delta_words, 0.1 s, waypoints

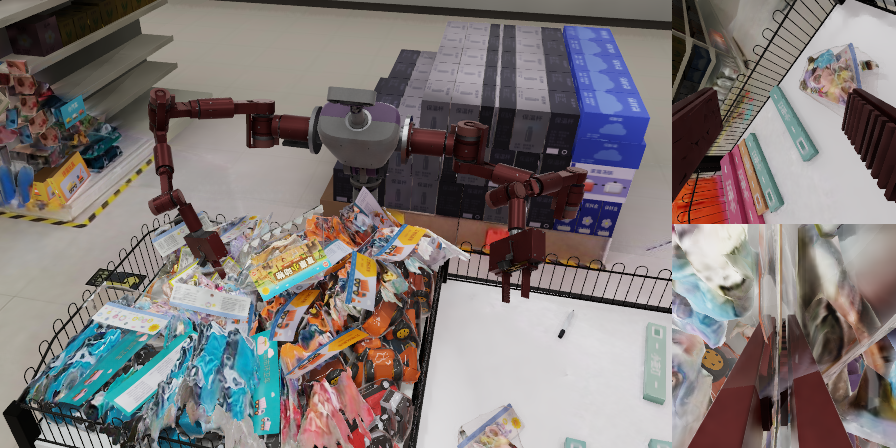R -377 1243 1519, 39 90 -21, -64 43 63, 2. L 456 998 1138, -13 55 -83, -45 71 54, 60. Camera 1377, 0 56 83, 100 0 0

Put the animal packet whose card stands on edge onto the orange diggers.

R away 1 tipaway 1 close 2 L right 1 up 5 near 1 tipaway 0
